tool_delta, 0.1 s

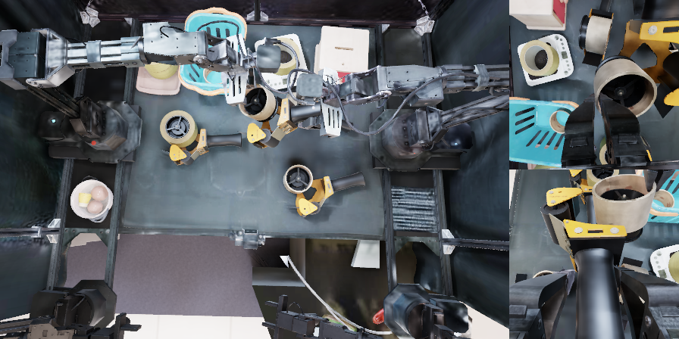R 117 698 264, -58 81 2, 2 0 100, 43. L -1 697 345, 46 88 10, 2 10 -99, 4. Camera 959, 0 98 18, 100 0 0

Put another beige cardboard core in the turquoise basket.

R499501500500500500490 L501492492484502500496
